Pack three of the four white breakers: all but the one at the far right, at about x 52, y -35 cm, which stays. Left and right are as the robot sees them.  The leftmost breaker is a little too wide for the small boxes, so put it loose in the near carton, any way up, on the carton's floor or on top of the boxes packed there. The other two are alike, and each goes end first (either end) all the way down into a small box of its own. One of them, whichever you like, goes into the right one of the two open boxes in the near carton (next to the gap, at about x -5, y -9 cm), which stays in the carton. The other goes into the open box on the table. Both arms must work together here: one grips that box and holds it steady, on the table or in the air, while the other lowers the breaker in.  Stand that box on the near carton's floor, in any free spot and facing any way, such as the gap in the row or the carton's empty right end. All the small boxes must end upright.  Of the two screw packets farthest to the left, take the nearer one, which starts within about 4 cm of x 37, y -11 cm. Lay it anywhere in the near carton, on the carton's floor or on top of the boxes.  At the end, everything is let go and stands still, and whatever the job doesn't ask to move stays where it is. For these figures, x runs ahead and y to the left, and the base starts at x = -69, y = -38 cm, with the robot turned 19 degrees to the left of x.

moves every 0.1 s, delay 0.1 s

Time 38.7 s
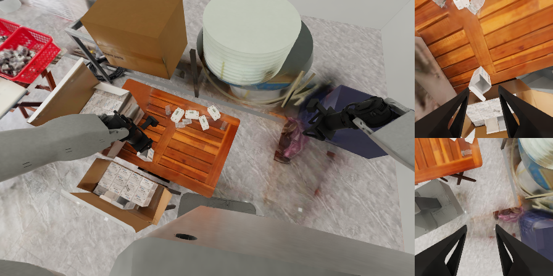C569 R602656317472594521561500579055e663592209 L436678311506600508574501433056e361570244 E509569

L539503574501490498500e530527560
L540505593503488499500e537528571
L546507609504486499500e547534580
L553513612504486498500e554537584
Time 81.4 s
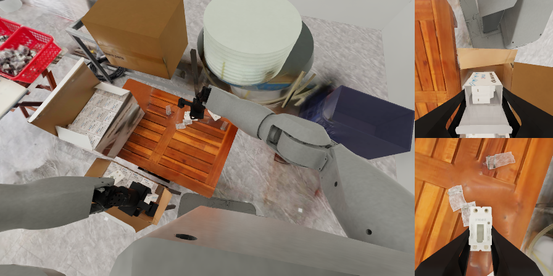C569 R481708359458591502508502600031e568614281 L442685250522597493461502408058e356556232 E509569

R504474485501499506500 L500526498
R505474477501498507500 L501529499
R506478464500497509500 L501531499
R506481456499497511500 L501531498500501500500
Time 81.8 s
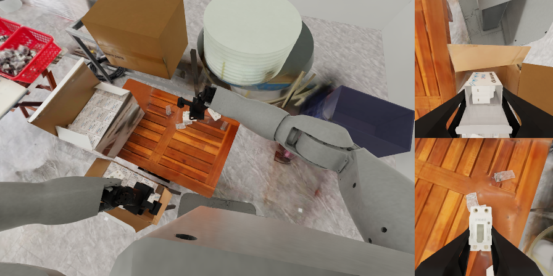C569 R481697352450587502505501600031e582615279 L442694251521597493461501408058e357563234 E509569

R505488441499496514500e549525462 L501527497
R505493432499496516500e547528454 L500524497e504521498
R504496424498495517500 L500518498e503517496
R505496421497495517500 L499518495e503515496
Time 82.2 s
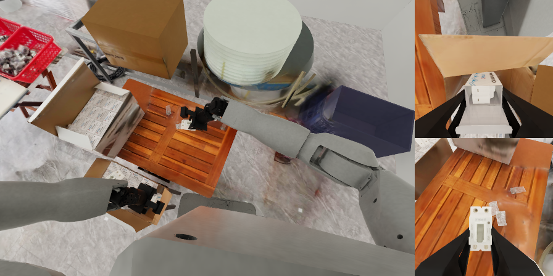C569 R480689328432573498499501600031e601622265 L442703252521598494461503408058e359570236 E509569

R505493427498495517500 L498517490
R503491431499496517500 L498512489
R500500500500500500500 L500500500500500500500 B500500500
R500500500500500500500 L500500500
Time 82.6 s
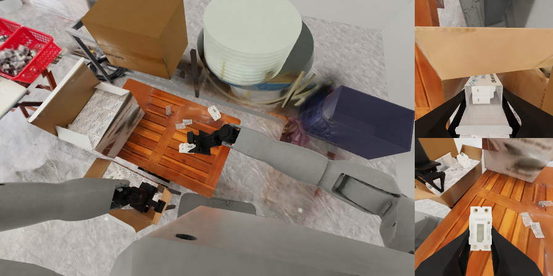C569 R481688303421561491492504600031e612627252 L442706252521598494461503408058e360573236 E509569

R495493509503500502500
R493484497502499505500
R501501496
R502503499
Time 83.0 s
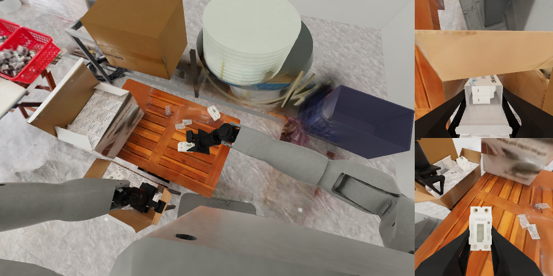C569 R480685306420560493492501600031e612627252 L443706252521598495461503408058e360573236 E509569

R501502500
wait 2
R501501498500500501500
R501500495500499502500 L500501499
R502499488499499503500 L499501498499500500500
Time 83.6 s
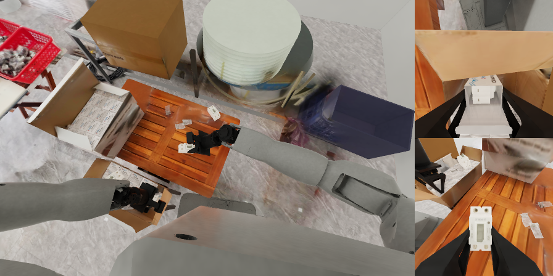C569 R480686305420560493492502600031e613628251 L443706252521598495461503408058e360573236 E509569

R501498482499499505500 L499501498
R500496473499498507500 L499502497498500500500
R501496468499498507500 L499502496
R502496466499497507500 L499502496
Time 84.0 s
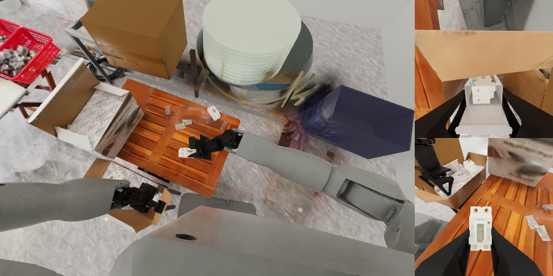C569 R481685298417555491491502600031e615628247 L442706251521598494461503408058e360573236 E509569

R503496467500498508500 L499502496498500500500
R502497471500498507500 L500501497
R502498473499498506500 L500501498
R501498481499498504500 L500501498499500500516
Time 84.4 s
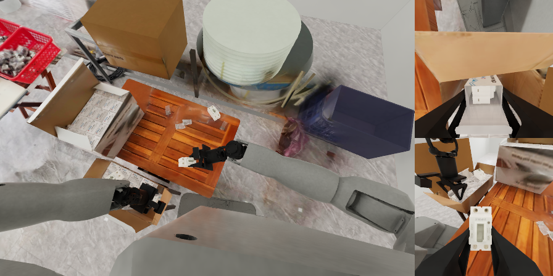C569 R482683287412547489488501599031e620629240 L442706251521598493460502408058e360573236 E509569

R499497487500499503500 L500502498499500500516
R499498494e501504493 L499502498499500500512
R499498497e499504495 L499501498
R499500498 L499501499
